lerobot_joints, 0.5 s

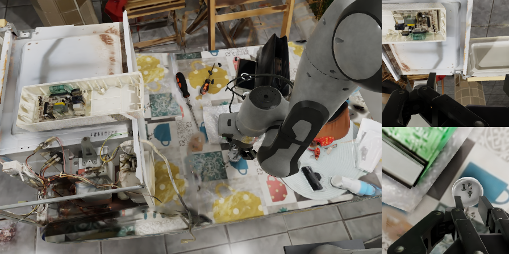R joints 16 43 -4 -139 -46 184 -66, 387 -207 52, 1 1 -100, -84 -54 -1, 28. L joints 3 -62 8 -161 2 127 6, 352 402 582, 49 -2 -87, 0 100 -2, 89. Camera 65 10 904, 45 -8 -89, -9 -100 4
{"right_j1.pos": 15.5, "right_j2.pos": 42.6, "right_j3.pos": -3.8, "right_j4.pos": -139.5, "right_j5.pos": -45.8, "right_j6.pos": 184.0, "right_j7.pos": -65.7, "right_grip.pos": 32, "left_j1.pos": 2.7, "left_j2.pos": -62.4, "left_j3.pos": 8.0, "left_j4.pos": -160.6, "left_j5.pos": 2.5, "left_j6.pos": 127.2, "left_j7.pos": 5.9, "left_grip.pos": 100}

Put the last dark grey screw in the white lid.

{"right_j1.pos": 23.3, "right_j2.pos": 39.2, "right_j3.pos": -1.2, "right_j4.pos": -141.8, "right_j5.pos": -30.8, "right_j6.pos": 181.6, "right_j7.pos": -46.5, "right_grip.pos": 31, "left_j1.pos": 2.7, "left_j2.pos": -62.4, "left_j3.pos": 8.0, "left_j4.pos": -160.6, "left_j5.pos": 2.5, "left_j6.pos": 127.2, "left_j7.pos": 5.9, "left_grip.pos": 100}
